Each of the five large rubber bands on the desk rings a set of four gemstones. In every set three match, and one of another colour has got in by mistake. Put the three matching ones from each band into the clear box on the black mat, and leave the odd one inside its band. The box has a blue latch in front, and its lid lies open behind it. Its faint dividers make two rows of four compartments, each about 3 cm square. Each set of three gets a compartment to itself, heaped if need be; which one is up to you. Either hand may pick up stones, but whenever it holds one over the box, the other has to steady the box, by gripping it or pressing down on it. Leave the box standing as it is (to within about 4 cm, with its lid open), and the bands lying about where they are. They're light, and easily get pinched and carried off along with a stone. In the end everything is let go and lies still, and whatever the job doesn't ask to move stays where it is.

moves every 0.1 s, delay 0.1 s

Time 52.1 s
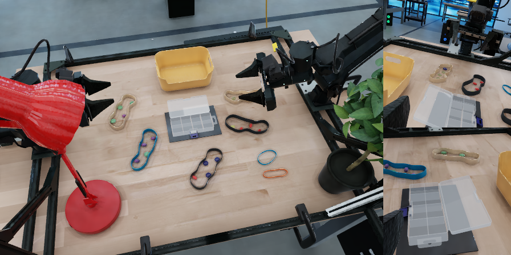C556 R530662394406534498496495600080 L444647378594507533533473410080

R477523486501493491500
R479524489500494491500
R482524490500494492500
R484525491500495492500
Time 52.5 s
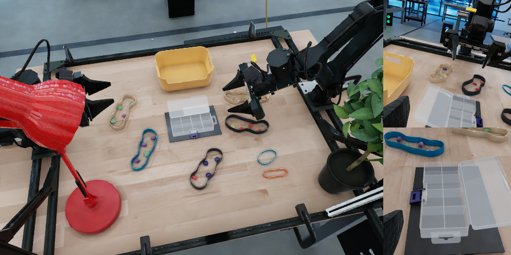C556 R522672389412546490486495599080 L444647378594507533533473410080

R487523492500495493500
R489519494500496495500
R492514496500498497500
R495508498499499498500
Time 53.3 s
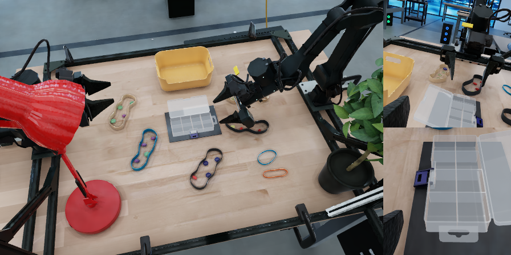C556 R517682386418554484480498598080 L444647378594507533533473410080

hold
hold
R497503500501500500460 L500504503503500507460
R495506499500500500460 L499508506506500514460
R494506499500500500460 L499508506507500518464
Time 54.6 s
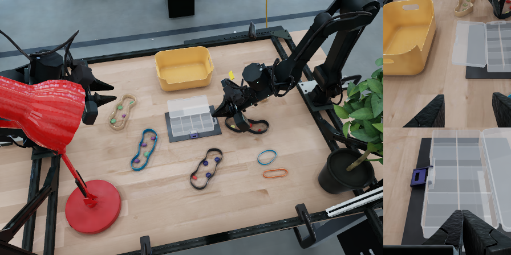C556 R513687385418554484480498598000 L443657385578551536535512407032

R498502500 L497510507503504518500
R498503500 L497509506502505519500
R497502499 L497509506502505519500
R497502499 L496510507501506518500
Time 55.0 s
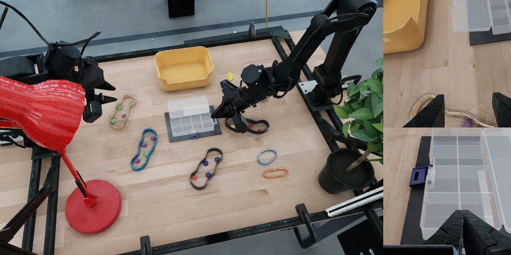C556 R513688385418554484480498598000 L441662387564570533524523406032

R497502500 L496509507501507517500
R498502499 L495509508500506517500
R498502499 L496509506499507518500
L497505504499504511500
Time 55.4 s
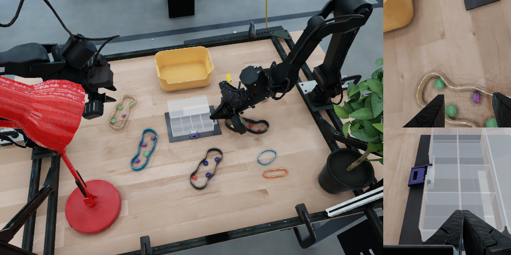C556 R512689385418554484480498598000 L439667390547583528509528404032

R499502500 L498505504498504509500
R499502500 L497507505498505511500
L497505504499505510500
R499502499 L498504503498504508500
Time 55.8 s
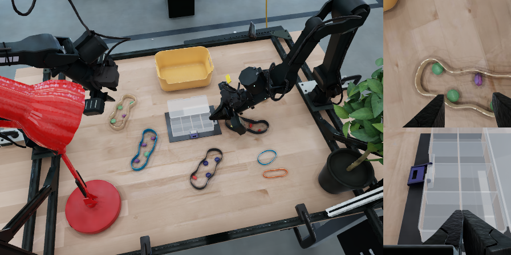C556 R511690385418554484480498598000 L438669392536590523498526403032

R499502499 L498504503498504508500
R499502500 L498504503498504507500
R500504501 L498503502498504506500
R501505500 L498503503498503505500
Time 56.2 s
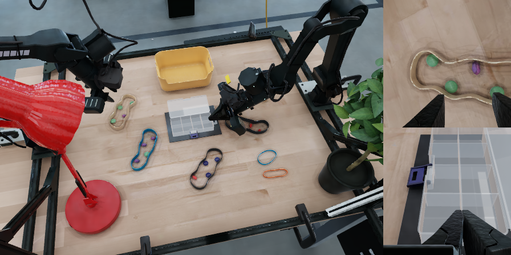C556 R511690385417554484480498598000 L437671393527594519490523403032

R501505500 L498503502498503505500
R501504501 L498503502498503506500
R502504500 L499502502498503506500
R502504500 L499502503498503505500
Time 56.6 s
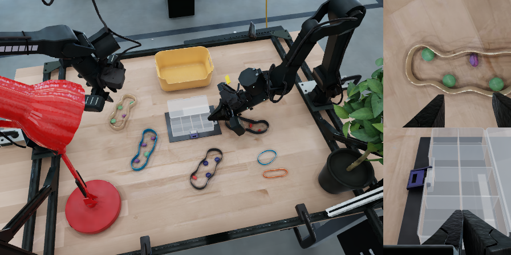C556 R510690385416552484480498598000 L436672394520597515484518403032

R502504501 L498503503498503505500
R502504501 L499502501498502503500
R502504501 L499501501498502503500
R502504500 L499502502498503504500
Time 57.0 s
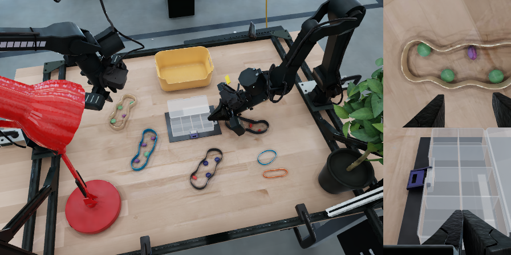C556 R510690385416552484480498598000 L435674394515598512480514403032

R502504501 L499501502499502503500
R502504501 L499502501499502503500
R502503500 L498503501498502505500
R502503501 L499502502498502503500
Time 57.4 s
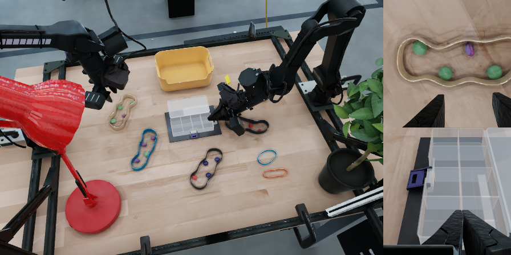C556 R510690385416552484480498598000 L435674395510599508476511403032

R502504501 L499501502498502503500
R502503500 L499502502498503504500
R502504500 L498503502498503506500
R502504500 L498503502498503506500
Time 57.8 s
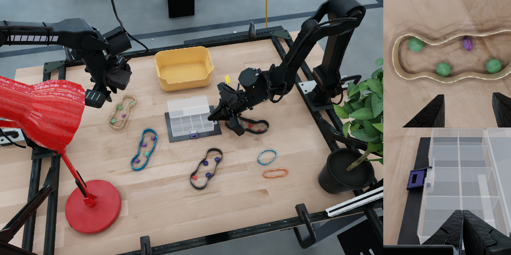C556 R510690385416552484480498598000 L434675395505600505472506404032

R502503501 L499501502499502503500
R502504501
R502504501
R502503500
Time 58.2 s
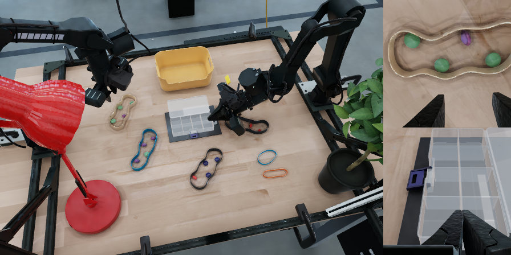C556 R510690385416552484480498598000 L433676396501600504470504405032

R502504500
R502504501
R502503500
R503504501
R503504501
R502504501 L502509504501502503500
R502504501 L506531512504506510500
R502503500 L508548516506509514500
R502503500 L505543513505508513500
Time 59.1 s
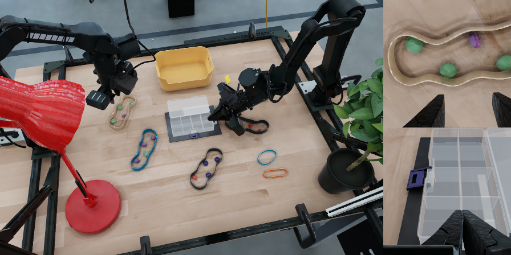C556 R510690385416552484480498598000 L435683399493600507465504406032

R502504501 L501521506502504506500
R503504501 L500505501
R502503501
R502504500
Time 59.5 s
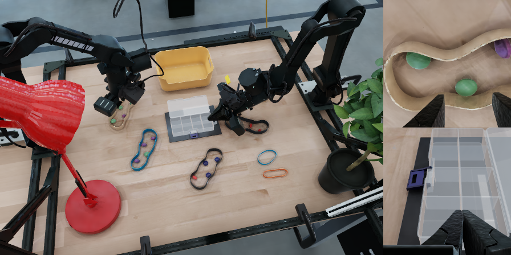C556 R510690385416552484480498598000 L435692401486598511459504409032

R502504501
R502503501
R502503501
R502504500
R502504500
R502503501 L500503500500500500492
R503504501 L500504501500500500492
R502504500 L499505501500500500495
R502504501 L499504501
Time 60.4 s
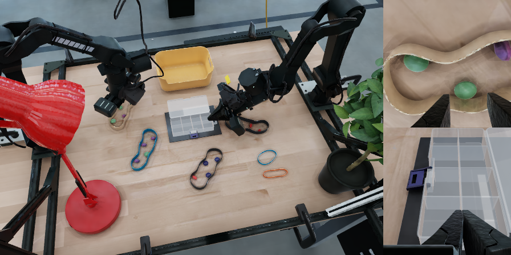C556 R510690385416552484480498598000 L435693401486598511459504409025

R502504501 L499504500
R502503500 L500505500
R502503500 L500505500
R503504500 L500505500
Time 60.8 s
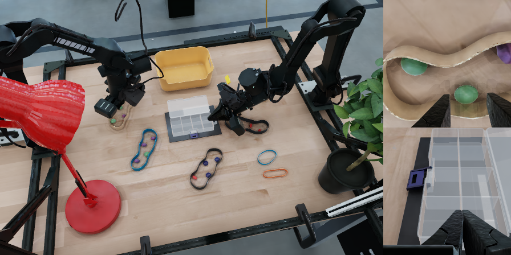C556 R510690385416552484480498598000 L435694401486598511459504409024

R502504501 L500503500
R502504501 L500504500
R503504501 L500504500
R502504501 L500504500
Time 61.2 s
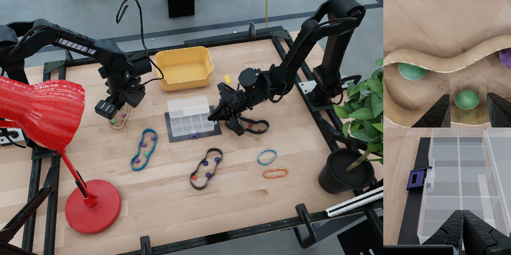C556 R510690385416552484480498598000 L435696401486598511459504409024

R502504501 L500504500
R502503500 L500504500
R503504501 L500504500
R502504501 L500504500
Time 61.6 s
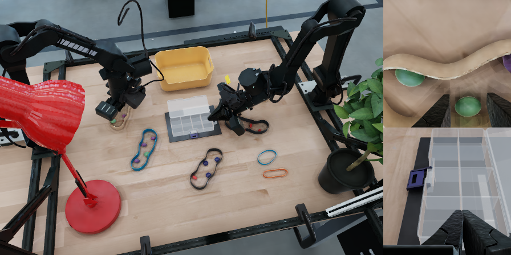C556 R510690385416552484480498598000 L435697401486598511459504409024

R502504500 L500500500
R502504500
R502504500 L501500500
R502503501 L500499500
R502503501
R502504500 L498500501
R503504501 L496500502
R502503500 L497500501500500500486
R503505500 L499500500500500500486
R502504501 L500500500501500500491
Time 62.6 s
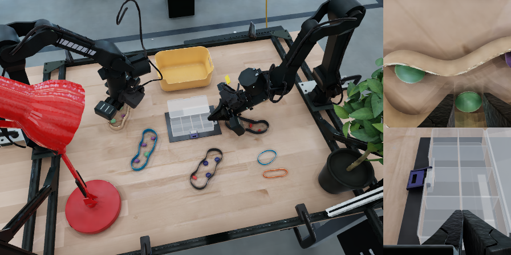C556 R510690385416552484480498598000 L434697402486598511459504409018

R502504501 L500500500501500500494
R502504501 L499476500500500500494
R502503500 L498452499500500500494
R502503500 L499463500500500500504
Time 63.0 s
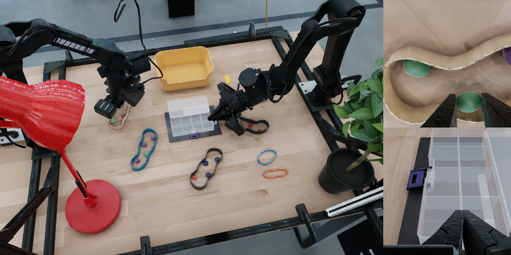C556 R510690385416552484480498598000 L434692402486598512459505409016

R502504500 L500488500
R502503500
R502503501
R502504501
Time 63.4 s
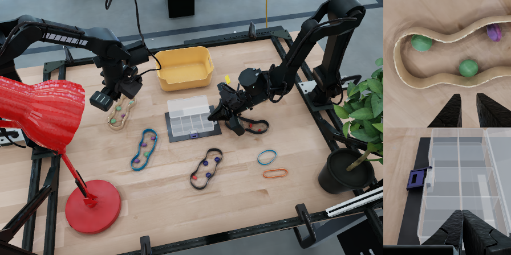C556 R510690385416552484480498598000 L434685402486598511459504409011

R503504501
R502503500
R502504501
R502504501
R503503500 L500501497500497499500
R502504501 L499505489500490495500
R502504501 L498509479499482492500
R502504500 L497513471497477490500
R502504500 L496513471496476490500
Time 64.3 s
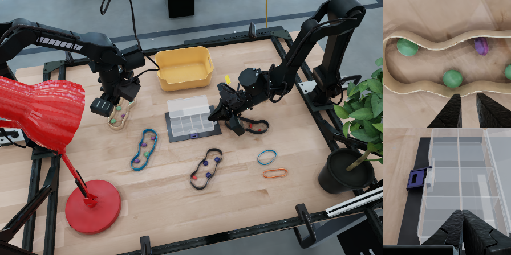C556 R510690385416552484480498598000 L434688396491599509475506403011

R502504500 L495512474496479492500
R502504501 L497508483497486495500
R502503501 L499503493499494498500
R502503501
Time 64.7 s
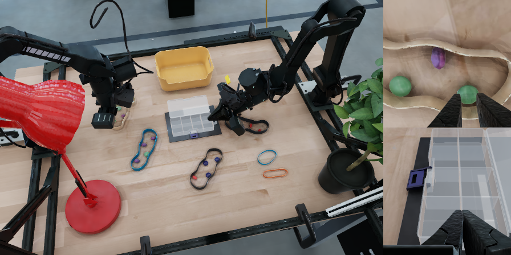C556 R510690385416552484480498598000 L433692387499600504500504400011

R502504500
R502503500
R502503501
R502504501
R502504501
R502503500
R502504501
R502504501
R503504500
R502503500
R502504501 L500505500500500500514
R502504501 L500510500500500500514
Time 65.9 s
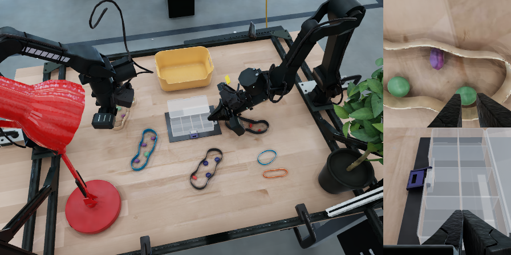C556 R510690385416552484480498598000 L433692387500600504501504400013

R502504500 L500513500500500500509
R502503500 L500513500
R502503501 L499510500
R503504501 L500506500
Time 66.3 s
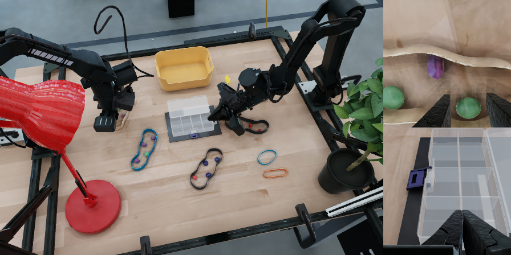C556 R510690385416552484480498598000 L433696387500600504501504400024

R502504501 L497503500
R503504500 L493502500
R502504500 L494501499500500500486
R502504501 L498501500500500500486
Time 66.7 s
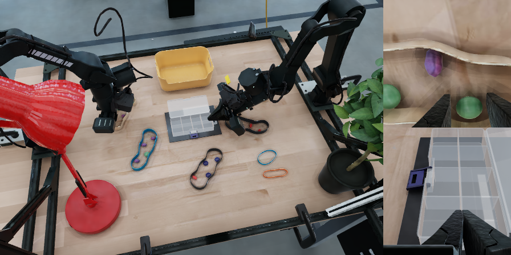C556 R510690385416552484480498598000 L431697387500600504501504400021

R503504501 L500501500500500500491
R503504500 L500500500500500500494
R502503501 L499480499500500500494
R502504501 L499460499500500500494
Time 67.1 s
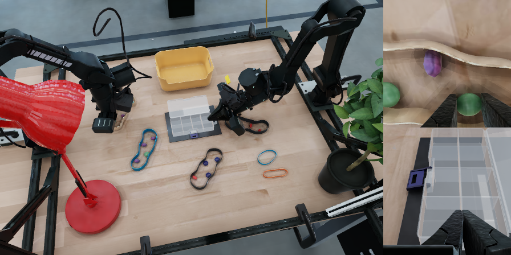C556 R510690385416552484480498598000 L432696387501600504501504400016

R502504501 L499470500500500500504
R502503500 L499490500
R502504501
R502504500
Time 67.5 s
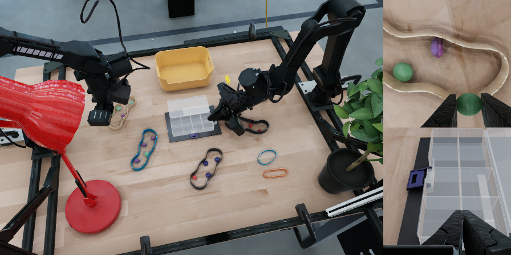C556 R510690385416552484480498598000 L431687387500600504501504400016

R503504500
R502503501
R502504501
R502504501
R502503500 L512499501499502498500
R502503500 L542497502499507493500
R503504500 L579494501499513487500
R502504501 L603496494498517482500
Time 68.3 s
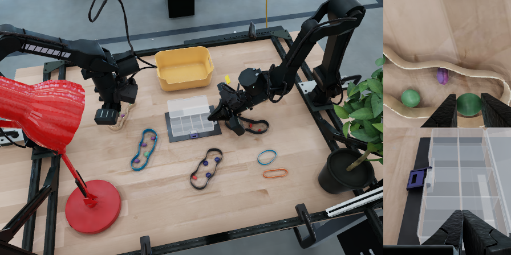C556 R510690385416552484480498598000 L442687388506600503495503400016

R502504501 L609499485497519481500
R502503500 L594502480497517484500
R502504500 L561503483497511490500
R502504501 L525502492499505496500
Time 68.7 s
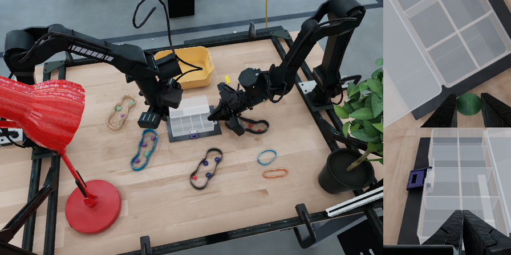C556 R510690385416552484480498598000 L480688382528596495473503404016

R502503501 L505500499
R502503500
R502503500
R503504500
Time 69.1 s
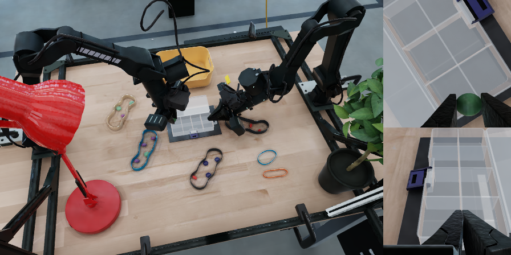C556 R510690385416552484480498598000 L484688381530595494471503404016

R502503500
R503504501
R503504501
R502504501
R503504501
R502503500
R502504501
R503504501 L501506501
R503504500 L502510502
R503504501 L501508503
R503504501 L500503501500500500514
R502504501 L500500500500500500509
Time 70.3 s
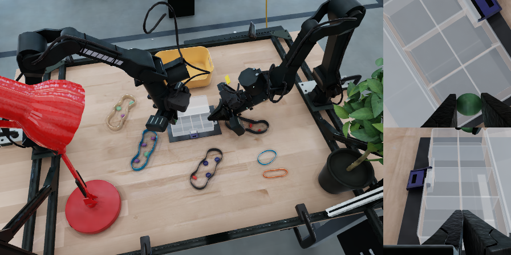C556 R510690385416552484480498598000 L484691382530595494471503404017

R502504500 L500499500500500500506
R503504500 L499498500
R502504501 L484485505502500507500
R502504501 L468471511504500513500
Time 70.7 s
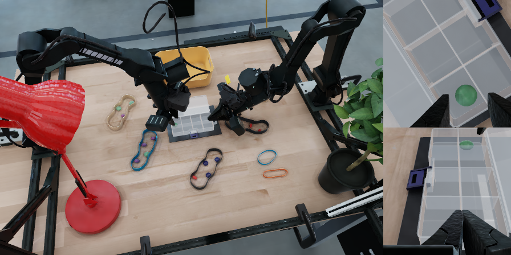C556 R510690385416552484480498598000 L484689382529595494470503405026

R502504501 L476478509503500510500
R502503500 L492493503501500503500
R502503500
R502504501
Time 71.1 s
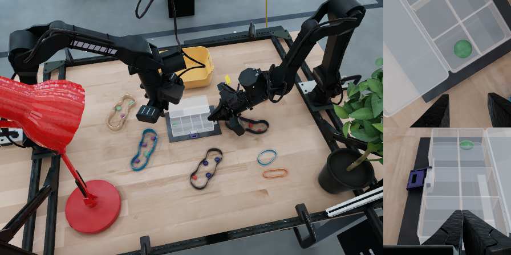C556 R510690385416552484480498598000 L476683385519598497470503405026

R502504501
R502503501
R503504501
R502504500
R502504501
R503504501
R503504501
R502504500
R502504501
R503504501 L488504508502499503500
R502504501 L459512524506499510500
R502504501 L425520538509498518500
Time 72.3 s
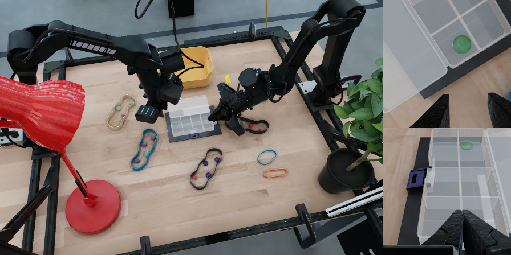C556 R510690385416552484480498598000 L473684387516599498471503404026

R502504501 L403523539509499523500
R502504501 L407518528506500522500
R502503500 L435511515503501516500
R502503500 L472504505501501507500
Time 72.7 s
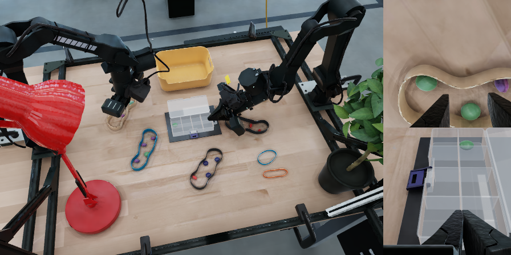C556 R510690385416552484480498598000 L438691400488599508470504405026

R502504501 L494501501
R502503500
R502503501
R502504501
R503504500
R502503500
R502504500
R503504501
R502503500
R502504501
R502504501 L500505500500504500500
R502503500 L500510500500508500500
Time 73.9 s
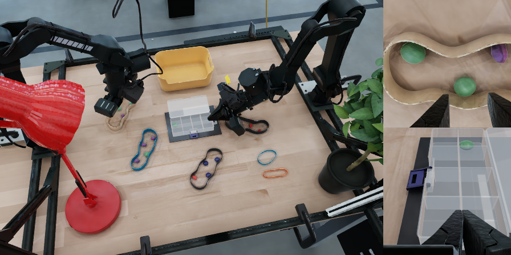C556 R510690385416552484480498598000 L434692400485598509469504405026

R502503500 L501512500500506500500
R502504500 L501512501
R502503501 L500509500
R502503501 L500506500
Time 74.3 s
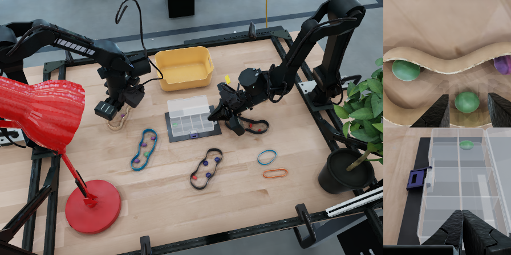C556 R510690385416552484480498598000 L434696400486598510462504407026

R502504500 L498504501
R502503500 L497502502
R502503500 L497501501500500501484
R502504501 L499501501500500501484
